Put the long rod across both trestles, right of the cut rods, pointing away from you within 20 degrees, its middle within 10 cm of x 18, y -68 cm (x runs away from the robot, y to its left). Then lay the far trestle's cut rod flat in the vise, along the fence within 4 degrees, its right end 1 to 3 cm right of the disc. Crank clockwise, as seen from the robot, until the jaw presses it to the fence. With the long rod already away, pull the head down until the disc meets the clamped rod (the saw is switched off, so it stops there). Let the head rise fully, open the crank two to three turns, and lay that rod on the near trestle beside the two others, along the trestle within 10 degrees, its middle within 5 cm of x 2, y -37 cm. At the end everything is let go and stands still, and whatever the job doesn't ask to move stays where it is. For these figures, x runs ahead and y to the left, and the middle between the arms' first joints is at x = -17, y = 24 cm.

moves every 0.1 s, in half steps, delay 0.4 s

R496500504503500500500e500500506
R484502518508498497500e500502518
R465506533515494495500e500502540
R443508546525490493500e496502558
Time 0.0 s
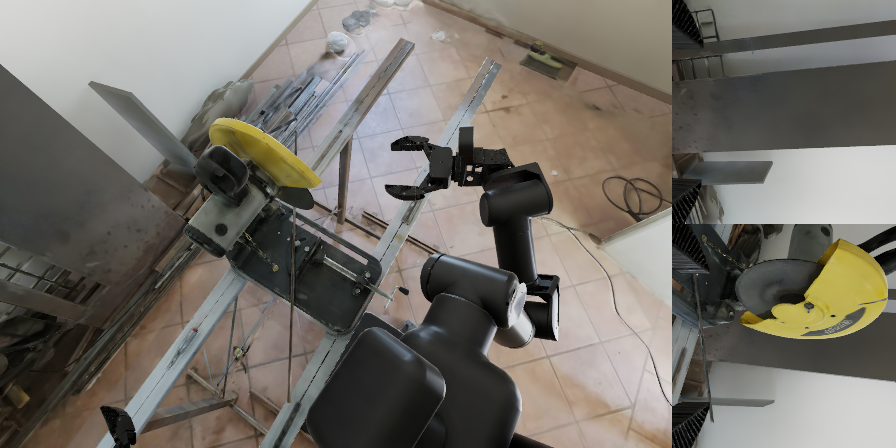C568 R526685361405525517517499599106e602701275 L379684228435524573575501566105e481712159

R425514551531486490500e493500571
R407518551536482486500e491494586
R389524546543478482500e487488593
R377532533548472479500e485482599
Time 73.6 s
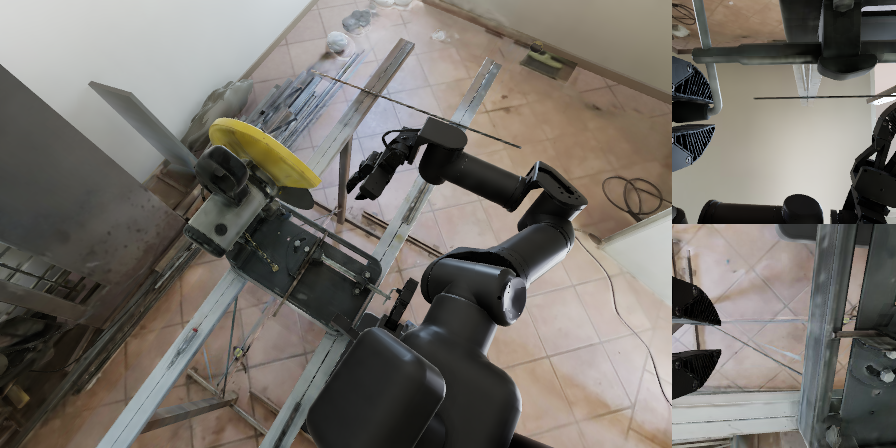C568 R512735367458590495420465550021e610671322 L550727300553508585504400506019e492715166

L494514492500500500500
L478510467
L467510450
L461516439490500505500
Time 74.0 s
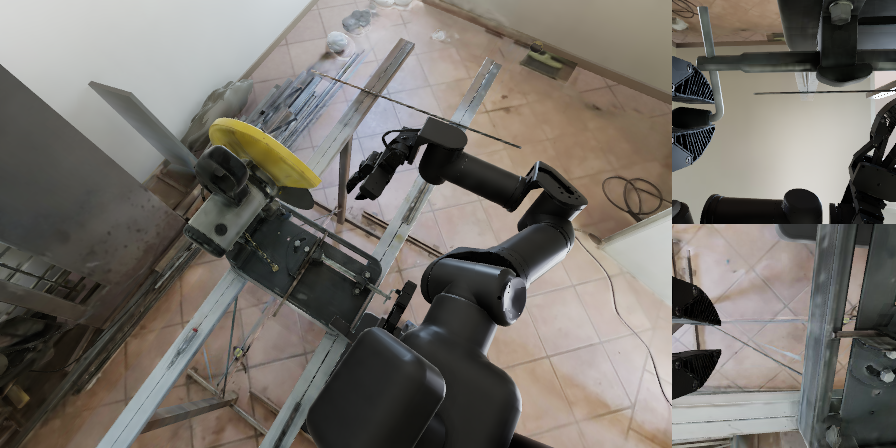C568 R512735367458590495420465550021e610671322 L549727299553504585502400503018e491715164

L458526436488500508500
L474522461492500506500
L484522475488500508500
L487516475484500509500
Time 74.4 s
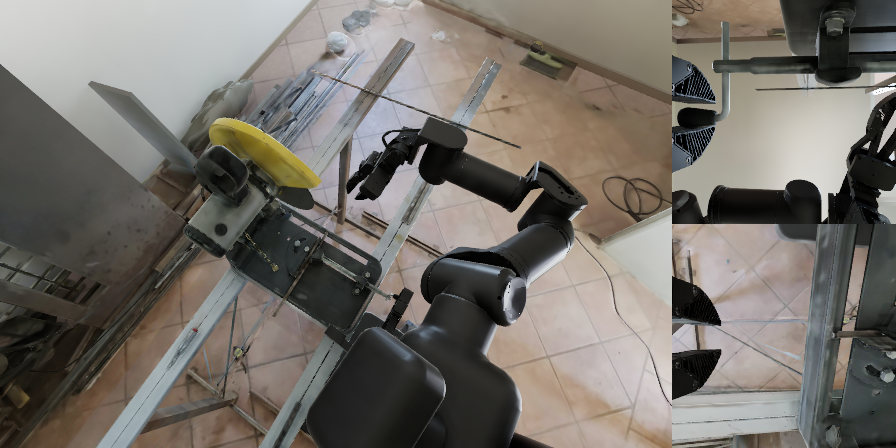C568 R512735367458590495420465550021e610671322 L545726292553503585501400503019e488713158

L488526481482500511500
L491534489481500512500
L500546503478500513500
L508552515481500512500
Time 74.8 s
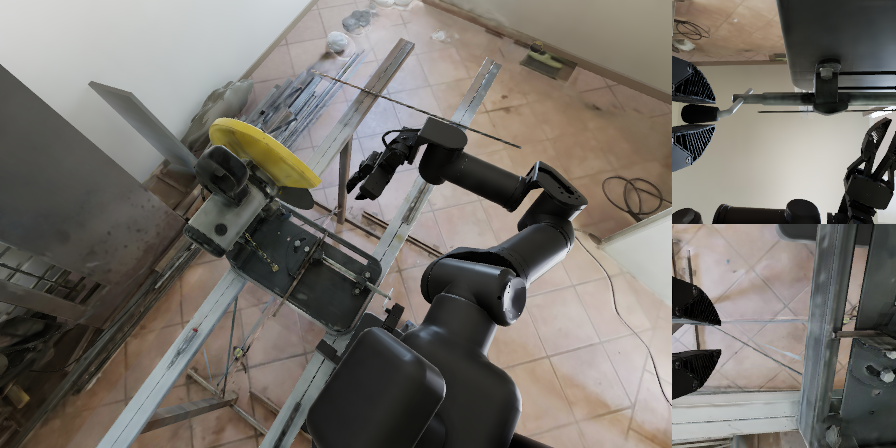C568 R512735367458590495420465550021e610671322 L540731284552514584508401512019e484709151

L511552521484500509500
L509552516486500509500
L511540521492500506500
L514534526495500503500
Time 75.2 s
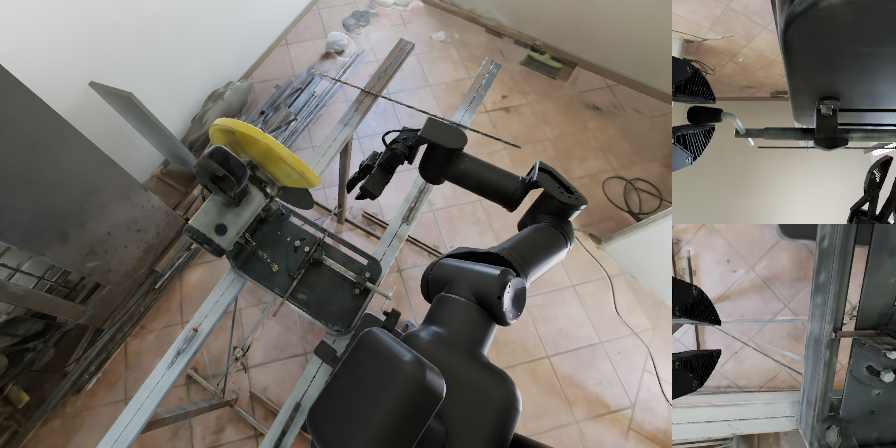C568 R512735367458590495420465550021e610671322 L539739283550531581517405527018e484709151

L511526521
L507522514
L503508508
L502494507
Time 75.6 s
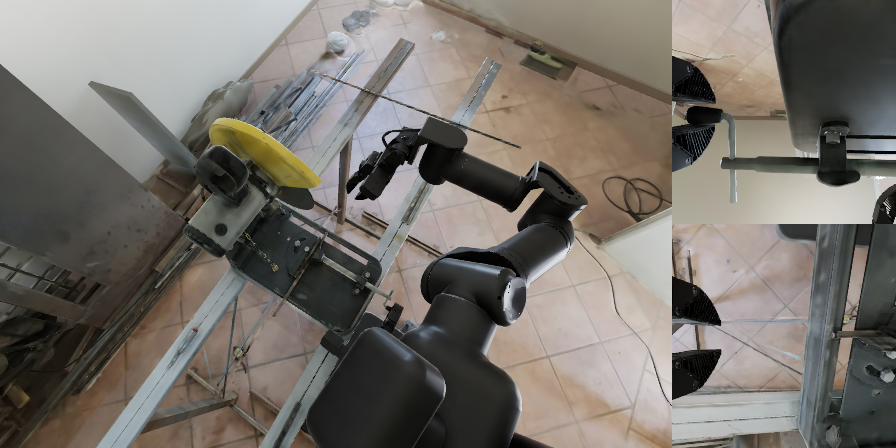C568 R512735367458590495420465550021e610671322 L543746288549539578520408533019e488712157

L515496529503500500500
L531500552510500495500
L523500537507500495500
L517490529508500494500
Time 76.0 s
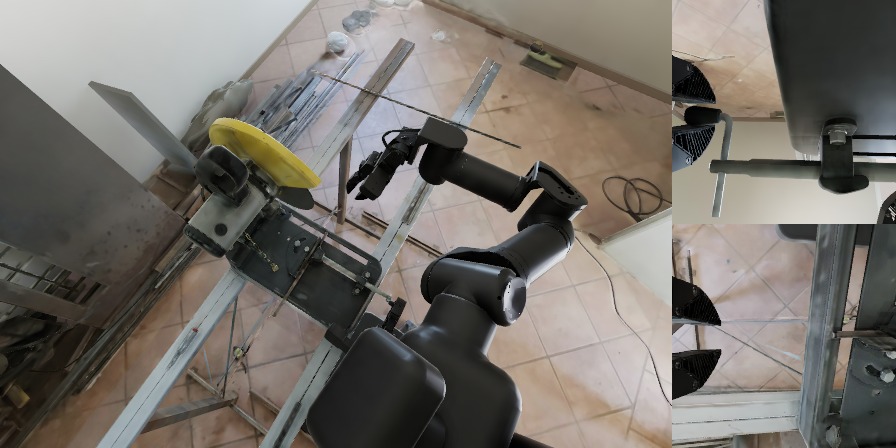C568 R512735367458590495420465550021e610671322 L545747291549540578521408534019e490714161

L516486533511500494500
L518482534511500494500
L511488521505500497500
L510472519510500495500
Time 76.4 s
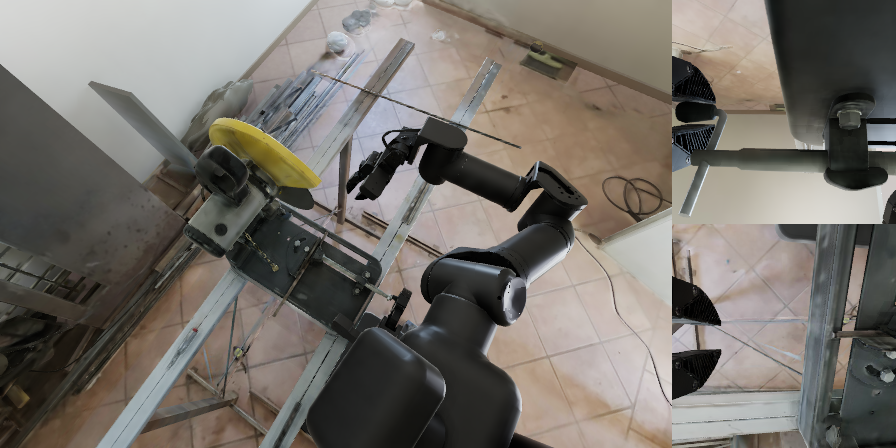C568 R512735367458590495420465550021e610671322 L549746298550535579519406530019e493715167

L514450526516500491500e491502519
L511460521512500492500e490502518
L503484508
hold
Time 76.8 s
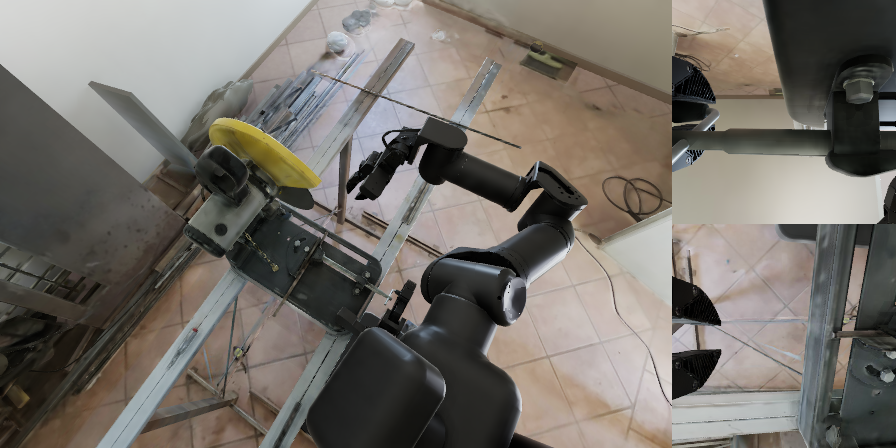C568 R512735367458590495420465550021e610671322 L552744302551529581515404525018e495716170

hold
L491466489511500494500
L485432478519500488500
L481438470518500489500
